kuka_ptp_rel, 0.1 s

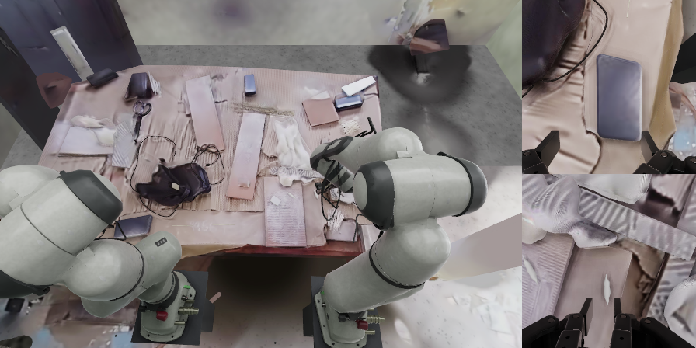R joints 16 4 -11 -154 43 157 -59, 409 -258 56, 7 24 -97, 39 -90 -20, 26. L joints 44 -14 6 -163 -19 144 143, 242 541 108, 11 -20 -97, -98 -20 -7, 88. Camera -145 -18 1109, 51 1 -86, 4 -100 1

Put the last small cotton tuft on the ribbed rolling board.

R: PTP_REL {A1 -0.12, A2 2.06, A3 0.89, A4 0.94, A5 3.08, A6 0.76, A7 -2.39}
R: GRIP(25.8)
L: GRIP(88.2)
